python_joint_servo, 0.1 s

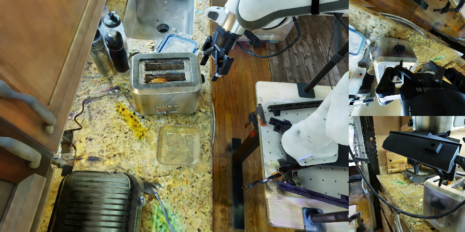R joints -27 -23 -3 -146 32 125 -69, 416 -134 223, 29 34 -89, -39 90 22, 88. Camera 494 360 850, 3 -45 -89, -100 -8 0
arm.servo_j([-0.469, -0.403, -0.054, -2.546, 0.559, 2.176, -1.208])
arm.gripper.move(0.088)

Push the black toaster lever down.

arm.servo_j([-0.481, -0.417, -0.003, -2.646, 0.563, 2.303, -1.098])
arm.gripper.move(0.089)
